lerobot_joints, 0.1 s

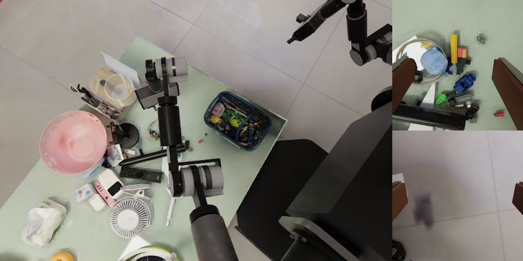R joints 122 -65 -85 -116 31 131 11, 407 -479 158, 28 1 -96, -2 -100 -2, 74. L joints -142 -117 124 -47 -13 102 -18, 620 109 139, 0 0 -100, -42 -91 0, 53. Camera 268 311 1146, 18 -20 -96, -76 -66 0
{"right_j1.pos": 122.3, "right_j2.pos": -64.6, "right_j3.pos": -84.5, "right_j4.pos": -115.6, "right_j5.pos": 31.4, "right_j6.pos": 131.3, "right_j7.pos": 10.6, "right_grip.pos": 100, "left_j1.pos": -142.2, "left_j2.pos": -116.6, "left_j3.pos": 124.4, "left_j4.pos": -46.8, "left_j5.pos": -13.0, "left_j6.pos": 102.0, "left_j7.pos": -18.4, "left_grip.pos": 71}

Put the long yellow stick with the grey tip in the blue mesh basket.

{"right_j1.pos": 122.3, "right_j2.pos": -64.6, "right_j3.pos": -84.5, "right_j4.pos": -115.6, "right_j5.pos": 31.4, "right_j6.pos": 131.3, "right_j7.pos": 10.6, "right_grip.pos": 100, "left_j1.pos": -139.2, "left_j2.pos": -115.7, "left_j3.pos": 125.3, "left_j4.pos": -48.8, "left_j5.pos": -11.6, "left_j6.pos": 100.2, "left_j7.pos": -18.4, "left_grip.pos": 32}
